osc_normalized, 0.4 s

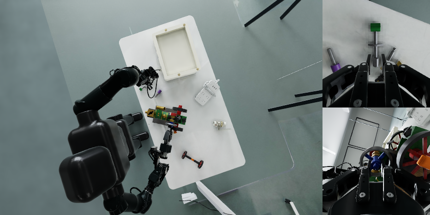R 367 -5 197, 52 86 1, 23 -13 -96, 24. L 304 336 52, -1 0 -100, -32 95 0, 22. Camera 334 84 1414, 1 4 -100, 95 -32 0

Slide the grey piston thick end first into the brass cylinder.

[0.000, 0.000, 0.000, 0.000, 0.000, 0.000, 0.53, -0.001, 0.004, -0.046, 0.000, 0.000, 0.000, 0.51]
